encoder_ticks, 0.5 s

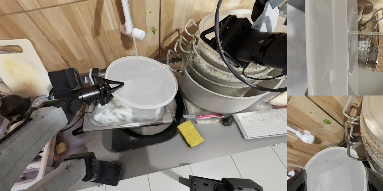R joints 6 68 72 -32 -23 33, 354 -123 482, 76 48 -44, 11 -76 -64, 69. L joints 15 64 30 -5 59 -55, 298 162 320, 62 -72 -33, 21 -25 95, 12. Camera 34 -4 716, 50 15 -86, 15 -98 -9
2121,2825,2864,1681,1784,2427,69,2223,2781,2393,1995,2717,1423,12

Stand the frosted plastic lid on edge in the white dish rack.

2121,2825,2864,1681,1784,2427,70,2225,2707,2442,1878,2644,1415,0
